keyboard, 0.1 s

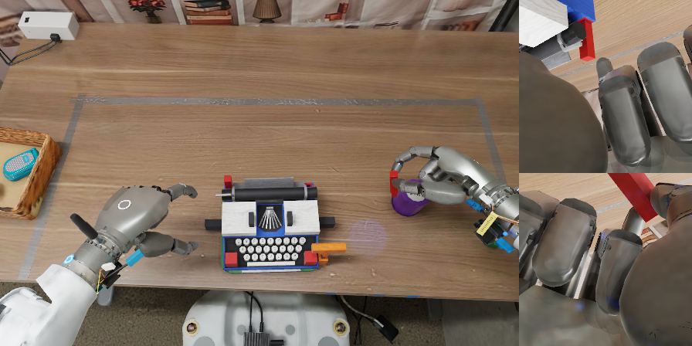R 243 614 291, -73 68 8, -28 -18 -94, 10, tips -56 -153 227, -56 -172 228, -30 -138 134, -6 -138 134, 8 -149 123. L -136 642 213, 31 94 14, -10 -12 99, 78, tips -77 121 222, -79 216 222, -35 150 122, -17 156 123, 5 158 114. Camera 778, -1 90 44, 100 1 0

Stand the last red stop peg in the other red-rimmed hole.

R> a5 w1 j1 x10 L> z2
